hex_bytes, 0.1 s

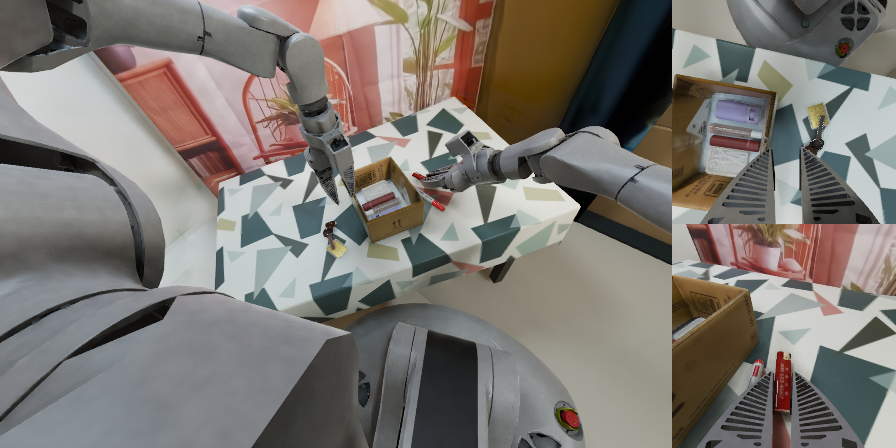R 147 616 601, -49 65 58, 77 0 64, 22. L -93 506 483, 3 100 -4, -89 1 -46, 34. Base. Head 25 54. Camera 643, -17 78 60, 98 22 0

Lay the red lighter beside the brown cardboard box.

803802806800800800DCF800800800800800800B64800800800800800
